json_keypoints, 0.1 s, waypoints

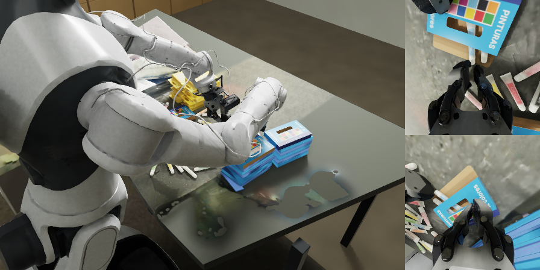R 564 -64 28, 18 34 -92, 45 -86 -23, 0. L 538 43 16, 12 -51 -85, -97 14 -22, 5. Camera -187 -634 844, 50 55 -67, 74 -67 0
{"right": {"points": [542.1, -104.9, 138.5, 559.3, -55.6, 30.0, 568.4, -72.9, 25.5]}, "left": {"points": [524.0, 104.6, 118.6, 526.3, 45.0, 13.7, 550.3, 41.5, 19.1]}}

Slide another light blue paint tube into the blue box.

{"right": {"points": [541.3, -104.6, 138.3, 559.9, -55.5, 29.9, 569.1, -72.8, 25.5]}, "left": {"points": [524.0, 104.1, 119.0, 528.8, 44.3, 14.6, 548.1, 41.5, 19.0]}}
